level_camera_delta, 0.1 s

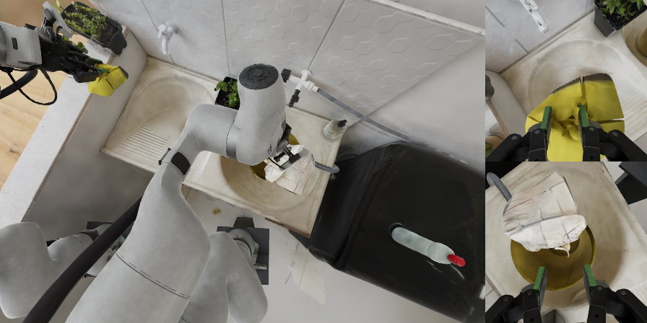R 87 631 141, 20 96 -17, -79 5 -62, 50. L -446 525 380, 37 87 33, 59 6 -81, 36. Camera 929, -2 99 17, 100 2 0

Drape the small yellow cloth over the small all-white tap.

R500500500500500500501 L532517536498479501464
